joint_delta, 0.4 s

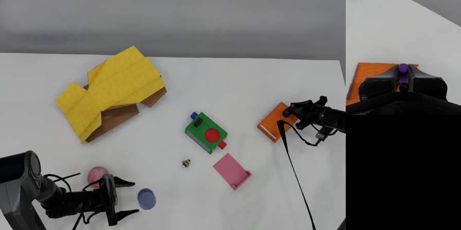R joints -30 140 -90 65 51 63, 511 -361 86, 52 56 -65, 73 -69 0, 12. L joints 14 127 -22 87 -58 11, 207 160 69, 19 -84 -51, 98 21 0, 74. Camera 37 43 1065, 41 0 -91, 2 -100 1

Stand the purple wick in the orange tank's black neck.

R501504496500499499488 L500500500500500500501
